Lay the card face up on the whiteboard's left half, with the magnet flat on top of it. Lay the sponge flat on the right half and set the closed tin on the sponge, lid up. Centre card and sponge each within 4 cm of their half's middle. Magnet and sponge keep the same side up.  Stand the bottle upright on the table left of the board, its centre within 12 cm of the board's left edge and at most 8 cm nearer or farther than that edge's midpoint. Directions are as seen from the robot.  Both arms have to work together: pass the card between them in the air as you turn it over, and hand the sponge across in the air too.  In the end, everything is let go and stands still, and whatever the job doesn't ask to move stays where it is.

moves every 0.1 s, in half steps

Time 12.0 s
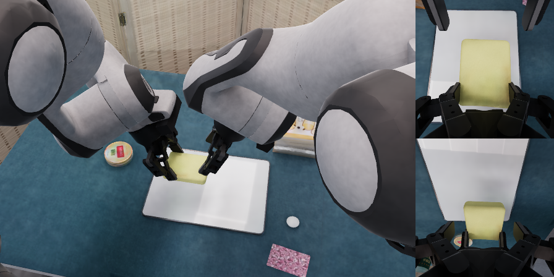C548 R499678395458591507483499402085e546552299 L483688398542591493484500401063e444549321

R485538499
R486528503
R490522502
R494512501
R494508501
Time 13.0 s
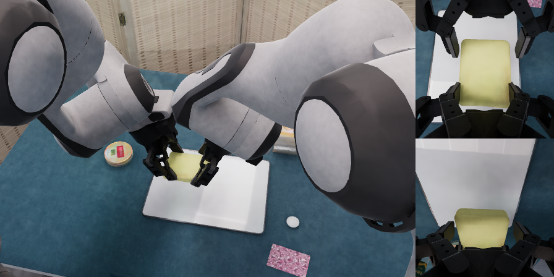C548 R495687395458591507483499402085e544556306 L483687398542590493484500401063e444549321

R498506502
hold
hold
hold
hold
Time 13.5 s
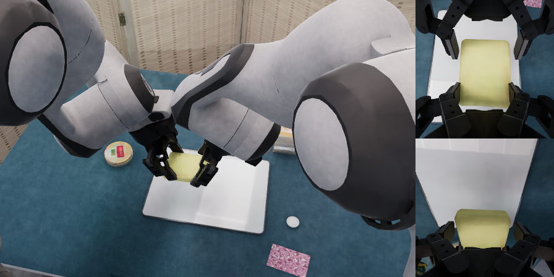C548 R495688395458591507482500402085e544556307 L483688398542590493484500401063e444549321

R500500500500500500460
R500502500500502500460
R500502500500502500460
R500502498500500500460
R499502496500500500460
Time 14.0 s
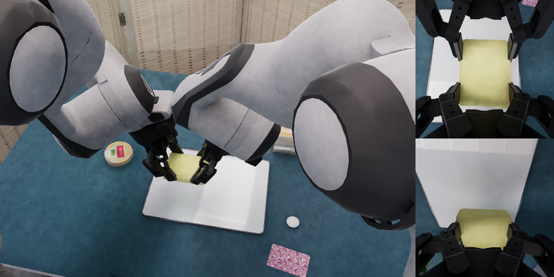C548 R495688396458590507482500402063e544556307 L483688398542591493484499401063e444549321

R500502498500500500460
R500502498500500500460
hold
hold
L500498502502498500522
L500498502500498500522
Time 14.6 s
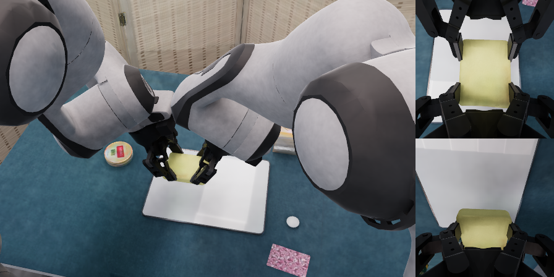C548 R495688396458590508482500402063e544556307 L483688398542591493484500401067e444549320

L500498502500498500522
R500502500 L500500498500500502514
R501498504 L489490496500502502505
R501498504 L483476496
R507508505 L469462507498500502500
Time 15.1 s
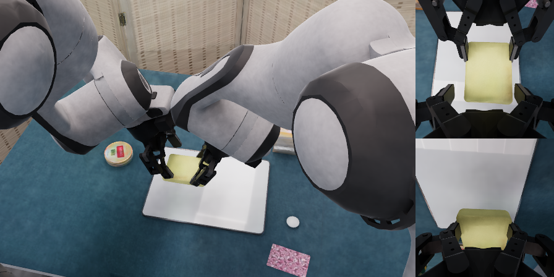C548 R495688395458591507482500402063e544557307 L482684399542591494484501401085e442548318

R515520503 L457462511499500506500
R540528503 L444482523501502512500
R557526506500498500490 L441498530502502516500
R546514504 L458506524499502513500
R546508502 L461516525501502512500
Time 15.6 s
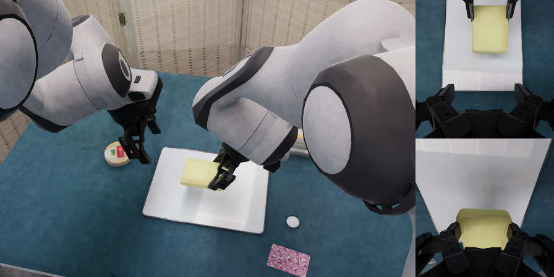C548 R505694396458591507482499402063e547558310 L469680405533594495483501401085e439547317

R552508503 L457524530502502516500
R575512504500498500490 L441532538502502520500
R549506501 L464520524501502512500
R531512501 L466518524500502510500
R530520504 L455524528502502516500
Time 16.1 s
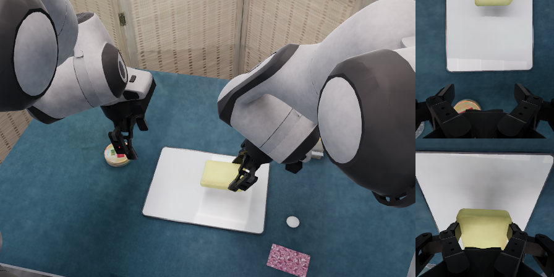C548 R517696396458591507483499401063e551559311 L459685412521598497481501402085e441550323

R552528505 L439532540502502520500
R542530505 L447530538502502518500
R515526503 L456522530501502514500
R500524502 L461520525503500514500
R505520503502498500490 L467518520502500510500
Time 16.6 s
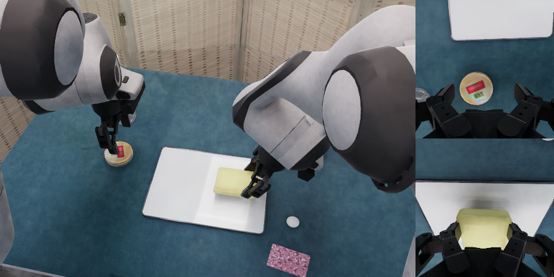C548 R524703397458591506484499401063e553562315 L447690421508600499480501402085e444553331

R507512503 L482514510499502506500
R503510503 L486510509499502506500
R500510502 L484508510499500506500
R498510502 L483510508501500506500
R500508502 L485512507
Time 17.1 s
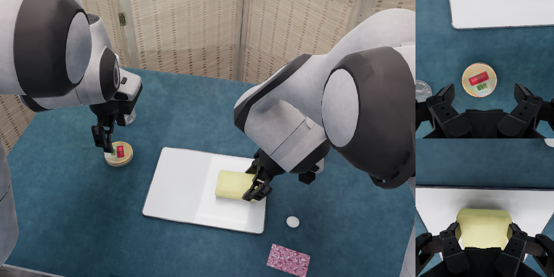C548 R525706397458591506484500401063e554563317 L443692423503600500480501402085e445555334

R500508502 L487510507501502504500
R500508502 L485510507499500506500
R500510502 L486510509499500506500
R498504502 L491508504
L496506501
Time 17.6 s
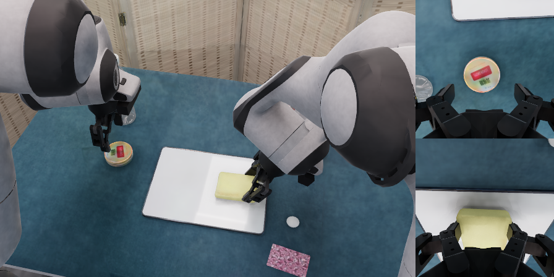C548 R525708397458591506484500401063e554564318 L441694425500600500479500402085e446556336

L498502498
hold
hold
L498504498
L498504498
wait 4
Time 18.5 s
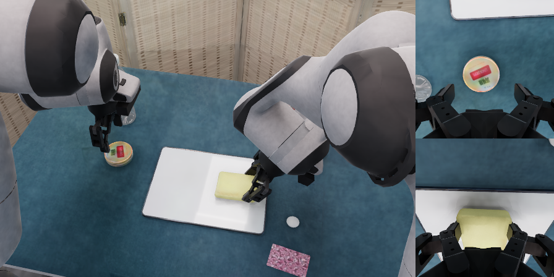C548 R525708397458591507484500401063e554564318 L441694425500600500479500402085e446557336

R502500500500500500523 L503512503
R502500500500500500523 L503526505
R500500500500500500523 L506544509
R500498500500500500515 L506552509
R510478498500500500506 L504552507
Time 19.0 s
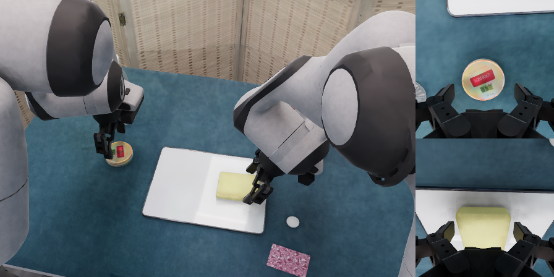C548 R525708397458591507484500401085e554564318 L441701426499600500479499402085e448560341

R520462496 L503546503
R517464494 L502528502
R513474495 L502516502
R509482496 L502508502
R513478495 L500510502
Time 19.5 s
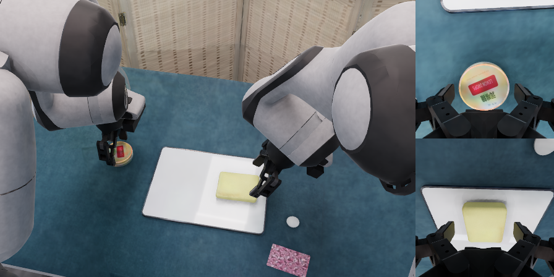C548 R529699397458590507484500401085e555560313 L442709426499600500479499402085e449564345

R511478495 L500510502
R509486496 L502508502
R508488498 L502506502
R507488496 L502506500
R507488496 L500506502
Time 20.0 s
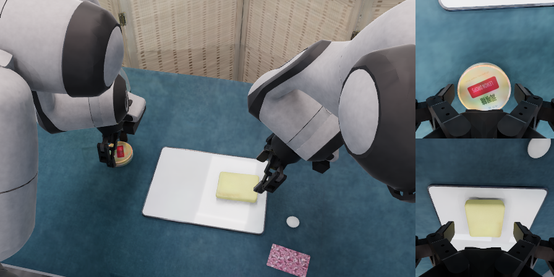C548 R530695397458590507484500401085e555558309 L442710426499600500479499402085e450565346

R507490496 L502506502
R505492497 L502504502
R503498497
hold
hold
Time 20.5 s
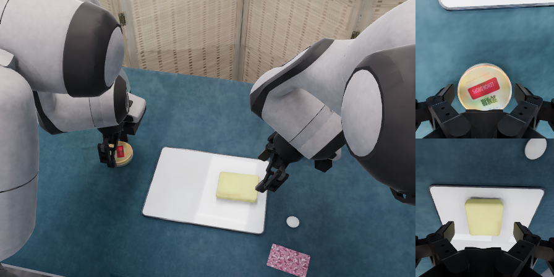C548 R531694396458590507484500401085e555557308 L442711427499600500479500402085e450566347

hold
hold
hold
hold
hold
hold
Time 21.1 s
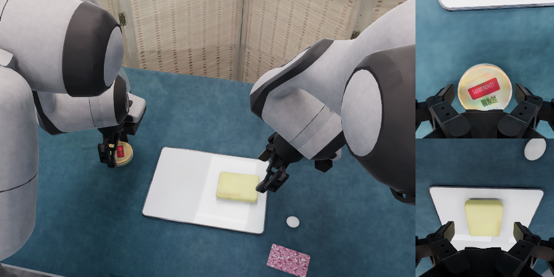C548 R531694396458591507484500401085e555557308 L442711427500600500479500402085e449566347

R504500489499502496482 L500500500500500500460
R509502477498504492482 L500502498500500500460
R513502466498504490486 L500502500500500500460
R512500462498504490500 L500502498500500500460
R518500459498504490500 L500502498500500500460
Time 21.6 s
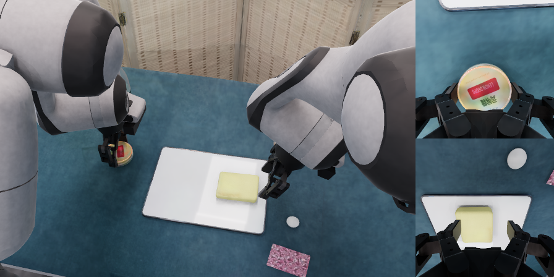C548 R534695390464593506481499402067e554554305 L442711427500600500479500402071e449565347

R520502452497506488500 L500504498500500500460
R521502446497506486500 L500486498
R520502444497506484500 L500470500
R522502444497506484500 L507442496
R524502443497506484500 L515426493
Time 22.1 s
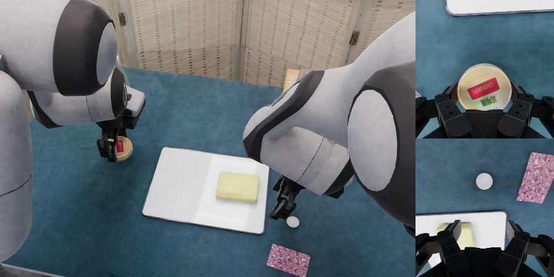C548 R539696377476597504476498403067e552551297 L443704427500600500479500402071e449562343

R523502448497506484500 L537438484
R520500451497506486500 L552456478
R513500464498504490500 L547476479
R513500468498504492500 L547484479
R514500470500504492500 L551490479
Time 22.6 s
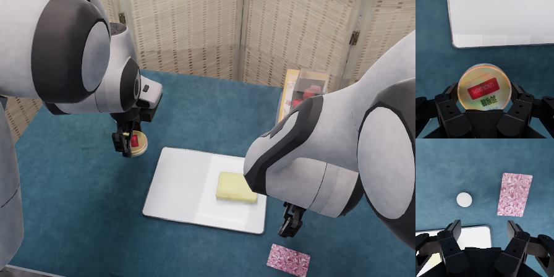C548 R543696367485599503471498404067e552548291 L455696422500600500479500402071e450556335

R515502464500504490500 L566494473
R510500473498504492500 L551494482
R509500477499502494500 L542492485
R511500477499502494500 L547492481
R513500466498504492500 L570492472
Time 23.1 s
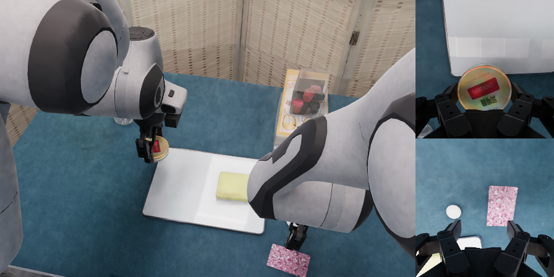C548 R546697360491600501469499405067e552547287 L468695417500600500479500402071e452555332

R507500478501504494500 L553494480
R507498484501502494500 L542494485
R508500482499502494500 L548494483
R509500475499502494500 L572492474
R506500482 L553494480
